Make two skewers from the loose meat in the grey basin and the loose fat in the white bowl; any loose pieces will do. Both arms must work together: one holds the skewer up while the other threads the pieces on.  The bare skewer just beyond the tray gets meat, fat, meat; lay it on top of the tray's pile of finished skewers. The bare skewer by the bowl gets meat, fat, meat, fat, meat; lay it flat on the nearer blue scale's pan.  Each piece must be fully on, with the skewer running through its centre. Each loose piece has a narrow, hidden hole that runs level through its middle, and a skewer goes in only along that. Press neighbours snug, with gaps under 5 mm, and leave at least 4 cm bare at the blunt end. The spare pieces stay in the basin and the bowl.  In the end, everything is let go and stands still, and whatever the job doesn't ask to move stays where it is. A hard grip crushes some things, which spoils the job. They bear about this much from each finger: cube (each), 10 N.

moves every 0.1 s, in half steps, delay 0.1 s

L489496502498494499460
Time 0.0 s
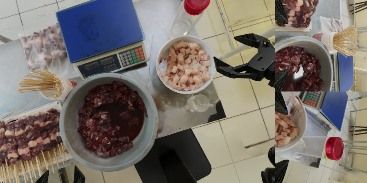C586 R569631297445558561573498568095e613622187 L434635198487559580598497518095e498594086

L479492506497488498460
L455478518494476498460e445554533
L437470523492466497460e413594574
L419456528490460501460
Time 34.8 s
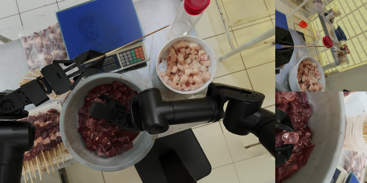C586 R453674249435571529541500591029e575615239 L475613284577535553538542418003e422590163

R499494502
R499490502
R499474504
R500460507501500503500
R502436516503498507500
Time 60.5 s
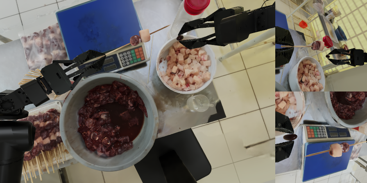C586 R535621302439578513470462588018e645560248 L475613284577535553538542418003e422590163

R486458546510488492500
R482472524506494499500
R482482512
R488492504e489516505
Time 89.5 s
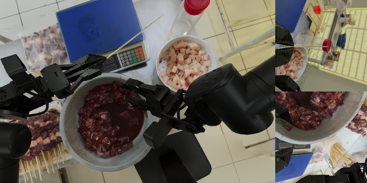C586 R485633255422559523474437573048e595547274 L475613281580531551556487418003e423591163

R423542389467516517500 L501500503529512522498
R425542385467516517500 L499504502528512523498
R429542386466516518500 L498504503529512524498
R436544390466520516500 L498504503529512522498
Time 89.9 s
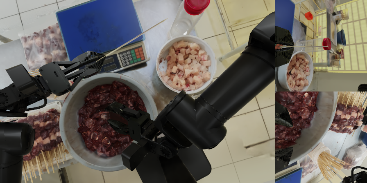C586 R469640235417552521492452588048e578567272 L475613283579533552550516415003e423592162

R453546404465524510500 L499504504526510519498
R468544411463526509500 L499504504524508518498
R488548427465532506500 L502502501517506514498e511514502
R501550436463536502500 L500506500511504509498e508514503
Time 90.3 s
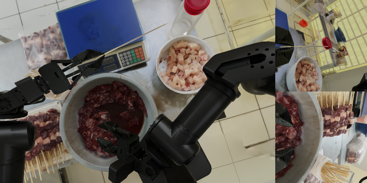C586 R460649219418550526514474596048e568588262 L474613284577534554540539417003e424592163

R506546444466532501500e513594430 L503500499505504503498
R507542450468528501500e521586428
R508532462476522501500
R503520473484516502500
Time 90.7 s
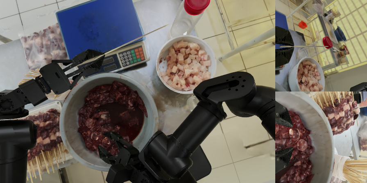C586 R462657210424556532536495593048e569605250 L474613284577534554538542418003e425594163

R499506487492508502500
R497500493
R496496499
hold
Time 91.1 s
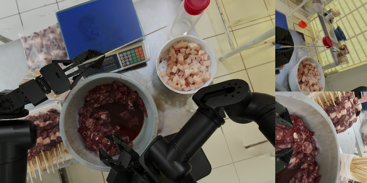C586 R462659207425557533541500591048e570609246 L474613284577535553538542418003e425594163

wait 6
R493504503500500500495
R488510507500500500495
R478518512
R468524515e496514481
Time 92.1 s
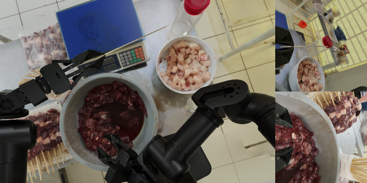C586 R460661208425557533540501591044e569609245 L474613284577535553538542418003e425594163

R465526517e496516478
R468526515
R475520512500500500495
R479512510502500501495
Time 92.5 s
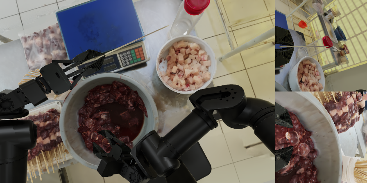C586 R453666211425557533540501592043e568611242 L474613284577535553538542418003e425594163

R486508507502500501494
R492504502500500500494
R496502502500500500494e507510490
R499500502500500500494e508510491
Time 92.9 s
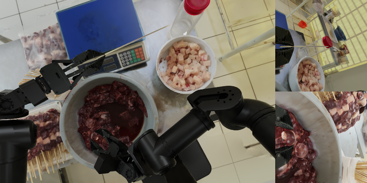C586 R450667212425557533540501592036e566611241 L474613284577535553538542418003e425594163

R503502502500502500494
R503500502501500498494
hold
hold
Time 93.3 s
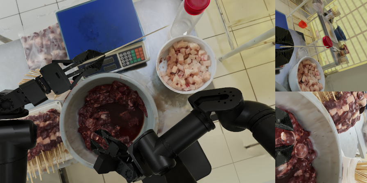C586 R450667212425557533540501592031e567612240 L474613284577535553538542418003e425594163

hold
R500496500
R500492500500500500507
R498476506501500503500
